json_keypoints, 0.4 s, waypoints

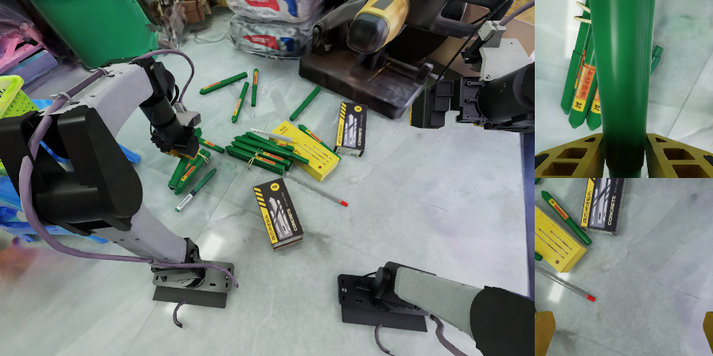R 271 -265 320, 47 2 -88, 2 -100 -1, 94. L 289 292 130, -4 -2 -100, -9 -100 2, 24. Camera -31 10 618, 47 9 -88, 10 -99 -5
{"right": {"points": [214.0, -268.0, 425.1, 269.6, -208.2, 320.3, 272.2, -322.1, 318.7]}, "left": {"points": [294.2, 293.9, 250.0, 287.3, 270.1, 130.6, 291.4, 313.6, 129.7]}}

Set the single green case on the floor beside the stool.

{"right": {"points": [214.0, -268.0, 425.3, 269.6, -208.2, 320.5, 272.3, -322.1, 318.9]}, "left": {"points": [329.7, 390.5, 236.0, 322.2, 372.1, 116.2, 333.3, 407.6, 115.8]}}
